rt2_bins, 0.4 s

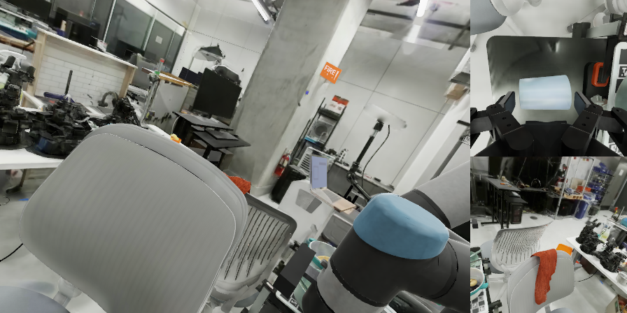R 251 242 189, 1 -17 -98, 2 -98 17, 76. Camera 305 605 520, 46 -85 -24, -75 -52 41

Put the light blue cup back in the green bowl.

0 128 128 129 128 127 128 181
